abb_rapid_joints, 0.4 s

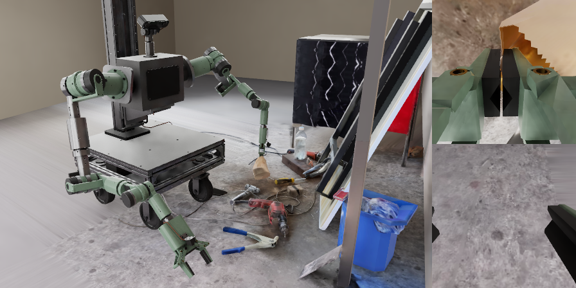R joints 108 -87 -68 -81 13 52 -8, 735 -433 200, 75 0 -67, -1 -100 -1, 75. L joints 121 57 -92 -104 -58 57 -44, 303 599 152, 15 -29 -95, 55 -77 32, 1. Torso joints 46. Base. Camera 1433 -1212 1028, -59 73 -34, 77 63 0
T_ROB_R: MoveAbsJ [108.3,-86.7,-67.8,-80.6,13.1,52.4,-7.7], vmax, fine, tool0;
T_ROB_R: g_MoveTo 75.4;
T_ROB_L: MoveAbsJ [121.4,57.2,-92.3,-104.5,-57.9,56.6,-43.9], vmax, fine, tool0;
T_ROB_L: g_MoveTo 1.3;
Set_torso [46.0];
Set_base [0.0,0.0,0.0];

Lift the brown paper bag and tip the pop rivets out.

T_ROB_L: MoveAbsJ [108.5,53.9,-85.1,-103.8,-55.1,71.1,-66.4], vmax, fine, tool0;
T_ROB_L: g_MoveTo 0.0;
